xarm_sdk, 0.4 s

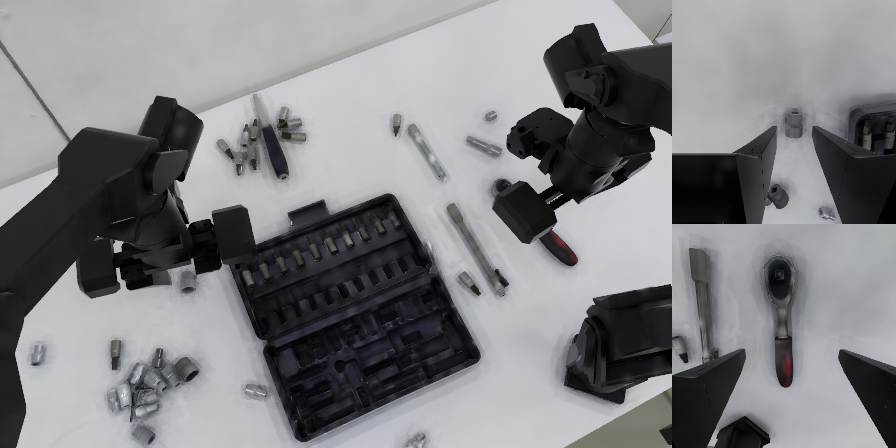R 181 -358 45, -3 0 -100, 14 -99 0, 86. L 302 83 34, -1 2 -100, -18 -98 -1, 31. Camera -5 26 703, 39 -18 -90, -43 -90 0
right.set_servo_cartesian([181.1, -358.0, 45.1, -179.8, 1.5, 7.9])
right.set_gripper_position(850)
left.set_servo_cartesian([301.6, 82.6, 33.6, -179.3, 0.9, -10.3])
left.set_gripper_position(311)

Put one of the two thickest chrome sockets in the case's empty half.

right.set_servo_cartesian([181.1, -358.1, 45.1, -179.9, 1.5, 7.9])
left.set_servo_cartesian([301.9, 82.3, 25.5, -179.3, 1.0, -10.2])
left.set_gripper_position(315)
